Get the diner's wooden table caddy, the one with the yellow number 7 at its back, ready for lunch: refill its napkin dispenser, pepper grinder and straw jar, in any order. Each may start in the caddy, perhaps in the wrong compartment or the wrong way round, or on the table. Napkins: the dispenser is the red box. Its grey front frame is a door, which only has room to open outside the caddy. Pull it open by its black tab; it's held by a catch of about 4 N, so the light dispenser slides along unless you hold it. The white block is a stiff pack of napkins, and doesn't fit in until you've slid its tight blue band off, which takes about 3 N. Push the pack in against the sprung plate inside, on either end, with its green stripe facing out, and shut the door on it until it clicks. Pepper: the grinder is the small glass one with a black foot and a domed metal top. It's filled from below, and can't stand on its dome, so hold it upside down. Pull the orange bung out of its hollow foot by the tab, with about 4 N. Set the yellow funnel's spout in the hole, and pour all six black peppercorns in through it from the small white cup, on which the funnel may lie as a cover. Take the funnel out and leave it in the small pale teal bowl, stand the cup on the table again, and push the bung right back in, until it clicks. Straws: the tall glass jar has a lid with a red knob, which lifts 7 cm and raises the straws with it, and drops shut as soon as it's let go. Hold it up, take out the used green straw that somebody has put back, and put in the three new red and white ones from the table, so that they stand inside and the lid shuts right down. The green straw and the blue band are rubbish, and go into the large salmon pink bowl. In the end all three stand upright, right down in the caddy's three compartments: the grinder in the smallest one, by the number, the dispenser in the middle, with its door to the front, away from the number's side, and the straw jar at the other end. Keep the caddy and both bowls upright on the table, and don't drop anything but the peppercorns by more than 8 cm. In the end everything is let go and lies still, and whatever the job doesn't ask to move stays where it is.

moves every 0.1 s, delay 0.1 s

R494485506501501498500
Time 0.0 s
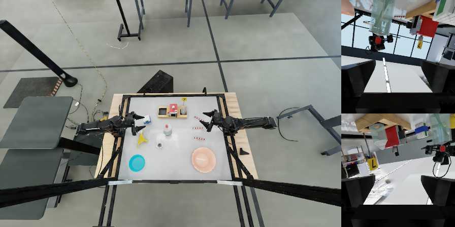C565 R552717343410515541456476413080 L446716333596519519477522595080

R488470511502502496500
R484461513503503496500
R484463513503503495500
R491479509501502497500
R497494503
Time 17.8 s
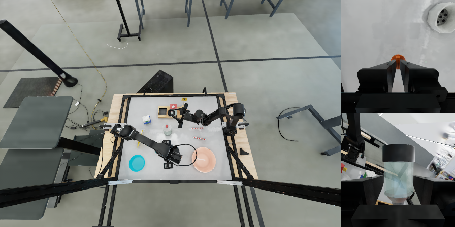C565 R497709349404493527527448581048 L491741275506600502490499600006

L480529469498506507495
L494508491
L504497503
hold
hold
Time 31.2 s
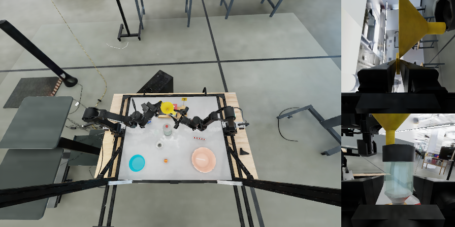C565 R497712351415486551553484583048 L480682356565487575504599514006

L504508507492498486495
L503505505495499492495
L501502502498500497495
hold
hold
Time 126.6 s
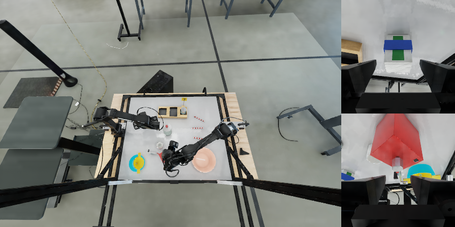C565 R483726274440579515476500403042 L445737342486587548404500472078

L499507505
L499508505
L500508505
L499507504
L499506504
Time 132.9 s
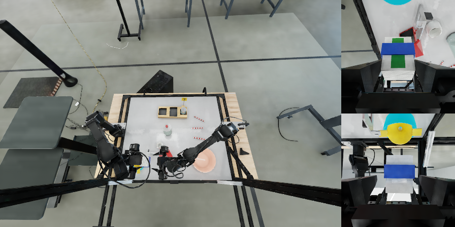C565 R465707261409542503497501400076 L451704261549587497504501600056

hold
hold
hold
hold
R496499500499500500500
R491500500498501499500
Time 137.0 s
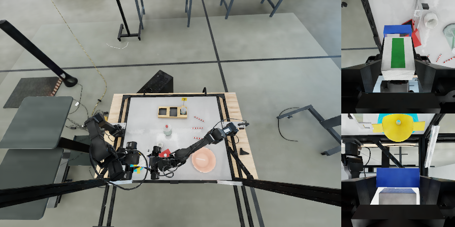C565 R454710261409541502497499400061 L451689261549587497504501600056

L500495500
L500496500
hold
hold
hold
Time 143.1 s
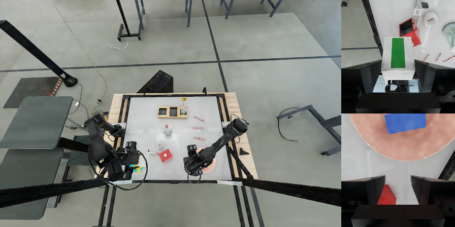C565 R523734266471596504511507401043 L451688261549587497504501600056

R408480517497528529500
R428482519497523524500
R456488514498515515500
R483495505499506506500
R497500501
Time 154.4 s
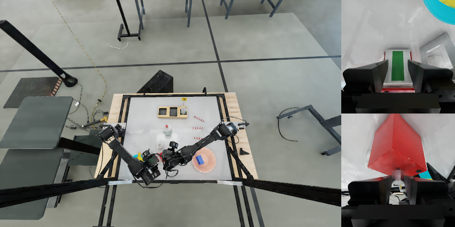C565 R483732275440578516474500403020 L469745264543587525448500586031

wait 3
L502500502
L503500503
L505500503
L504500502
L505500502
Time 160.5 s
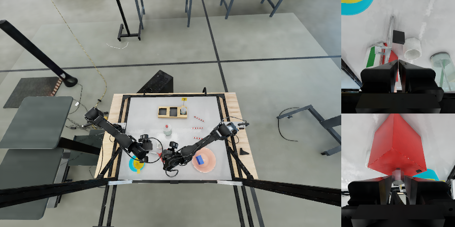C565 R483732275440578516474500403020 L458734285548588501495501600000

L497504503500504499500
hold
hold
hold
hold
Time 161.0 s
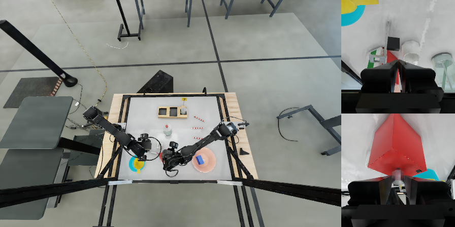C565 R483732275440578516474500403020 L457735286549587499501501600000

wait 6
L501502499
L500504497
L499504492500498501500
L498503488500497501500
L499501486500496500500
L498502487500497500500
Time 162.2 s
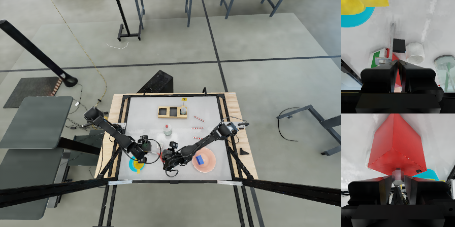C565 R483732275440578516474500403020 L457737282549587500498501600000

L499501487500495500500
L500501486500494500500
L500500492500495500500
L501500492500495500500
L502500489500494501500
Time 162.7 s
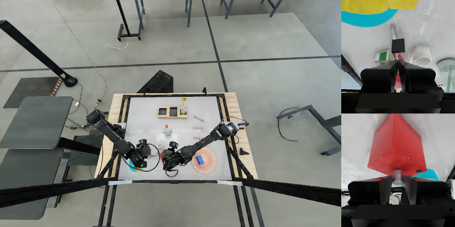C565 R483732275440578516474500403020 L456737277549587504491500600000

L504499486499493500500
L505500486499493500500
L508500488500492500500
L508500488500492500500
L510500490500493500500
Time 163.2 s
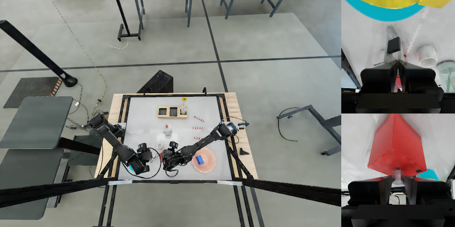C565 R483732275440578516474500403020 L459737270548587510478501598000

L510500491500493500500
L512499492500493500500
L512499493500492501500
L507500496500495500500
L508500497500496500500
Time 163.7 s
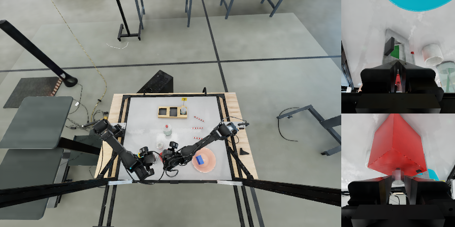C565 R483732275440578516474500403020 L464737266547587516466501594000

L509501498500495500500
L509499497500495500500
L508500499500495500500
L508500500500496500500
L509500500500496500500
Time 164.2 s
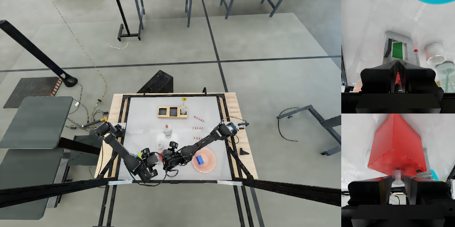C565 R483732275440578516474500403020 L468737265545587520460500591000

L507500500500497500500
L506499500500497500500
L506500501500497500500
L506500501500497500500
L505500501500497500500
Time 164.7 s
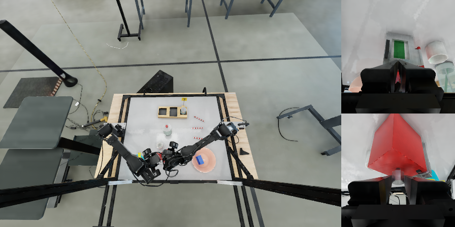C565 R483732275440578516474500403020 L471737265544587522455500589000

L505500501500497500500
L504500501
L504499502
L505500503500498500500
L506500503
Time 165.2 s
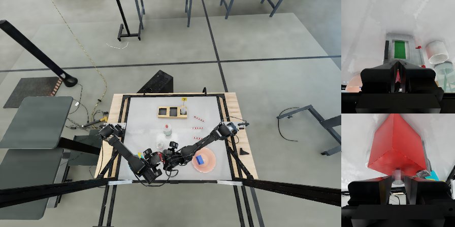C565 R483732275440578516474500403020 L473737265543587523452500588000

L506500502
L503500502
L503500502500499499500
L502501502
hold
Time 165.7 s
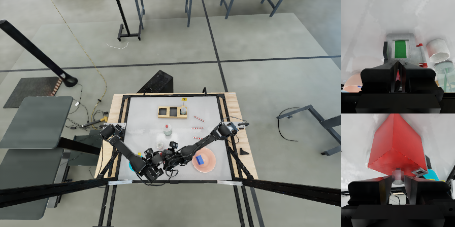C565 R483732275440578516474500403020 L475737266543587524451500587000

hold
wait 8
L502499501504498494500
L502499501508497487500
L503500502509497485500
L504499503508498486500
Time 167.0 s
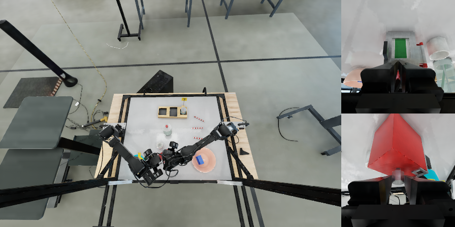C565 R483732275440578516474500403020 L475737266551581530449500586000

L505499503505499492500
L505500504502500497500
L504499503
L503499503
L503498503
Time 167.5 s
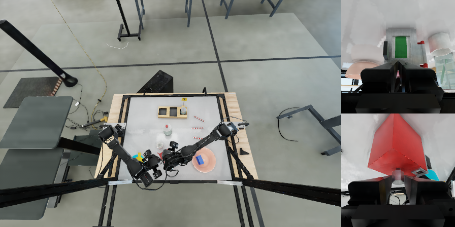C565 R483732275441579517474501403020 L475738266558574534450500586000

L503499503
L503499503
L503498502
L503499502
L503499502
L497499499
L493499497
L495499498
L486479493500500500535
L477460487500500501535
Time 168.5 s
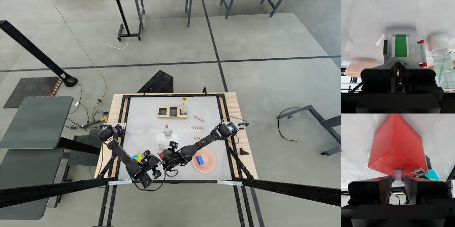C565 R483732275440578516474500404020 L474736265559573535448500586005

L482469490500500500526
L494490498501500500507
hold
hold
hold
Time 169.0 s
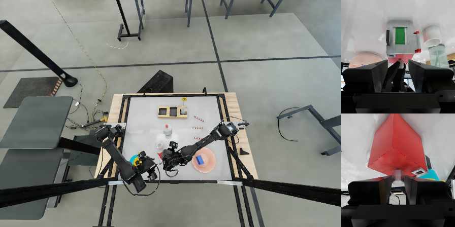C565 R483732275440578516474500404020 L469727263559573536448500585035

hold
L497487507494504504500
L494473515489509507500
L493465519487511508500
L492465518487512508500
L491466518487512509500
L492465519487512509500
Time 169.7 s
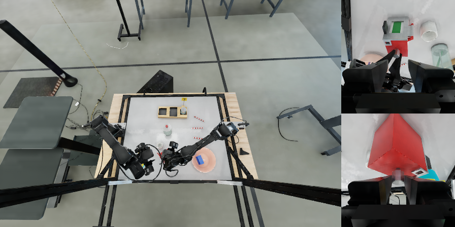C565 R483732275440578516474500404020 L466712270552584512461512591035

L492465518487512508500
L492465517487511508500
L494479510492507505500
L498493503497502502500
hold
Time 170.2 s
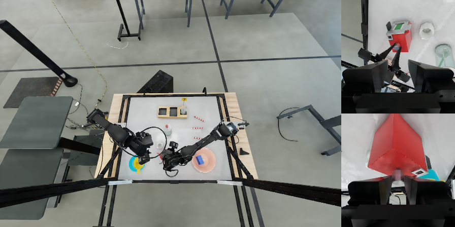C565 R483732275440578516474500404020 L463698277541590488473525593035

hold
hold
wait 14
R503484511501498498490
R505465519502495495490
R502472515502496497490
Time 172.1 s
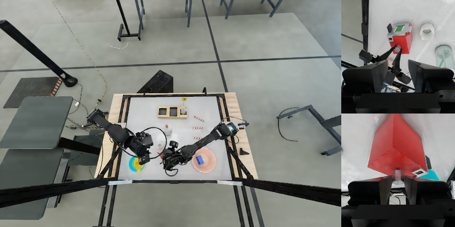C565 R484730277442580516476502403020 L463698277541590488472525593035

R499486505
R500499498
hold
R499497500
R499496500
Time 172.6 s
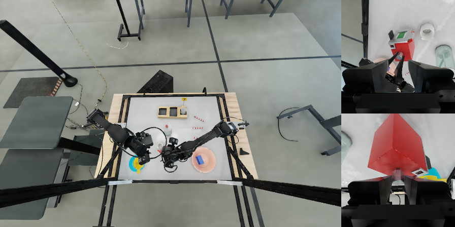C565 R484725279444581516479504402020 L463698277541590488472525593035

R499498500
hold
R501492508
R504472529499499499490
R512447554497498498490
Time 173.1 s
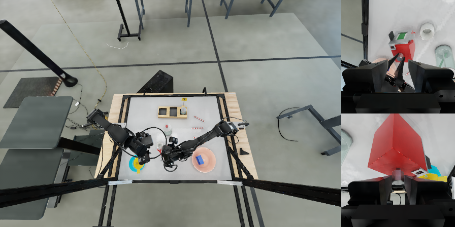C565 R484721283444581515479503402020 L463698277541590488472525593035

R525428574497497498490
R541420581497497499490
R554423575497496500490
R560434562497496501490
R555450543498496502490
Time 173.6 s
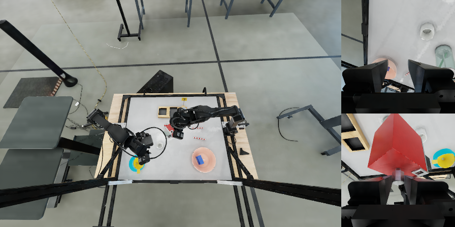C565 R501686318444583508482498402020 L463698277541590488472525593035

R538470523499498502490
R515488507
R502499500
hold
hold
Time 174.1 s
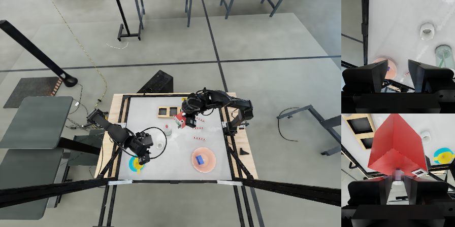C565 R514675327442581506485496401020 L463698277541590488472525593035

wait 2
R499501500500499499490
R497504502501497499490
R493510506502494498490
R489516510503491497490
R486520513503489497490
R485524516503487497490
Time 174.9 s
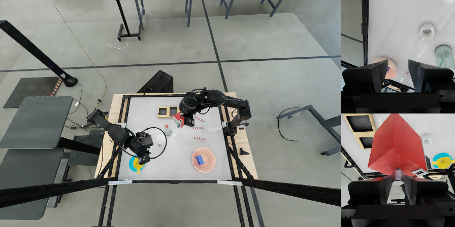C565 R511679330444583503494499400020 L463698277541590488472525593035

R485527519503485496490
R485529522504483497490
R485531525503482498490
R486533527503482499490
R488533529503482501490
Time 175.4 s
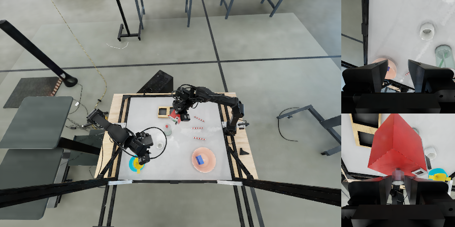C565 R503694340449586492521503402020 L463698277541590488472525593035

R491533530502482502490
R493532530502482503490
R495531530502483504490
R498529529502484505490
R500526526502485506490
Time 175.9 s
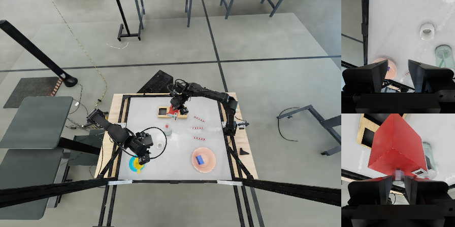C565 R500710355449584479549508413020 L463698277541590488472525593035

R501523524501487506490
R502520520501490505490
R502515516501492505490
R502511512501494504490
R501507507500496502490
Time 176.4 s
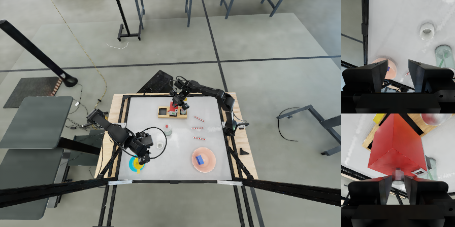C565 R500720366446579471563515424020 L463698277541590488472525593035

R501503502
hold
hold
hold
hold
